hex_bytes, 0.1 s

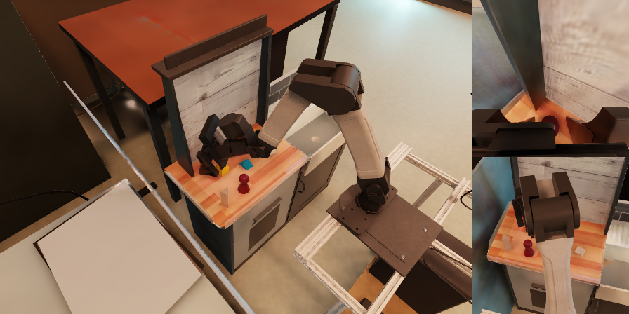R -98 711 571, -83 52 21, 24 -1 97, 67. Camera 735, 0 76 65, 100 0 0

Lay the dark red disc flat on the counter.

8017FC7FD8087F2802187
